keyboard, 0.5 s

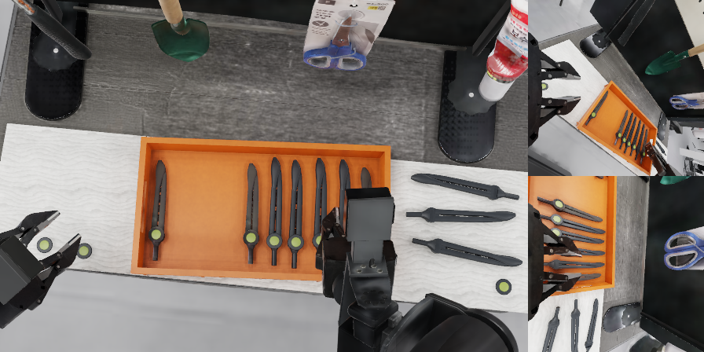R 108 882 127, 2 76 65, 100 -1 -2, 30. L -243 827 105, 40 68 61, 65 26 -71, 30. Camera 950, 0 98 21, 100 0 0

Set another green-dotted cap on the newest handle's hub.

R> d60 r11 s24 k12 q3 l1 L> s1
